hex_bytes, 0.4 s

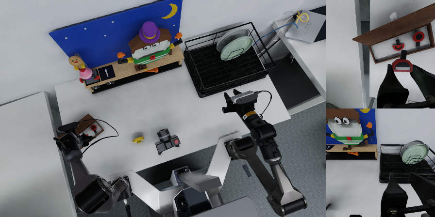R 284 811 299, -28 47 83, 94 -2 33, 35. L -405 980 112, -20 97 9, 93 16 34, 43. Camera 1080, 0 96 28, 100 0 0

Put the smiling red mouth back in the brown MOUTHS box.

800800800800800800A917E770495C7587F4558FFF
